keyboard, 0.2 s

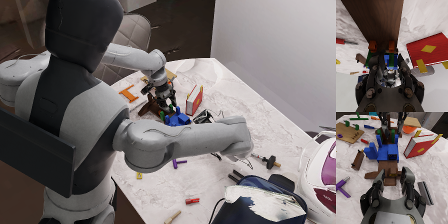R 126 1330 1184, -59 37 72, 73 -15 67, 45. L 14 1330 1304, 32 94 -14, 69 -13 71, 30. Camera 1398, 0 72 69, 100 0 0

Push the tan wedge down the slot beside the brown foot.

R> d6 r4 s7
